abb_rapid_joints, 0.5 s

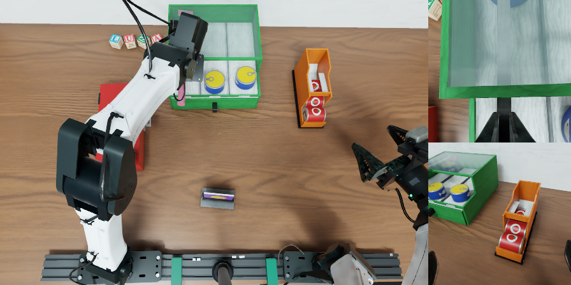R joints -48 60 36 -23 -69 -44, 268 -317 236, 86 42 -28, 44 -90 1, 94. L joints -22 120 99 -39 -15 -15, 504 108 138, 54 7 -84, 0 -100 -9, 10. Camera 72 39 785, 32 -2 -95, 0 -100 3
T_ROB_R: MoveAbsJ [-48.3,59.8,35.7,-22.9,-69.0,-44.5], vmax, fine, tool0;
T_ROB_R: g_MoveTo 93.8;
T_ROB_L: MoveAbsJ [-22.4,119.6,98.9,-38.7,-15.4,-14.8], vmax, fine, tool0;
T_ROB_L: g_MoveTo 9.6;

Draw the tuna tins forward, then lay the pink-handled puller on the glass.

T_ROB_R: g_MoveTo 93.4;
T_ROB_L: MoveAbsJ [-22.5,119.0,98.3,-38.6,-14.8,-15.1], vmax, fine, tool0;
T_ROB_L: g_MoveTo 0.0;
